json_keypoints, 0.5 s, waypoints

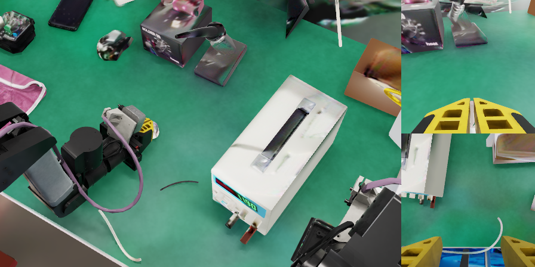R 283 -277 312, 49 0 -87, 0 -100 0, 52. L 439 146 48, 96 -19 -23, -19 -98 -1, 3. Camera 45 -201 947, 42 23 -88, 49 -87 0
{"right": {"points": [224.2, -276.1, 416.3, 283.2, -240.5, 311.6, 283.0, -312.7, 311.8]}, "left": {"points": [324.3, 168.5, 75.4, 436.7, 135.1, 47.5, 441.1, 157.3, 47.7]}}

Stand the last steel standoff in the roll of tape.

{"right": {"points": [224.3, -275.9, 416.4, 283.2, -240.5, 311.6, 282.9, -312.5, 311.9]}, "left": {"points": [325.3, 168.6, 68.3, 437.7, 137.5, 38.4, 441.3, 157.1, 38.4]}}
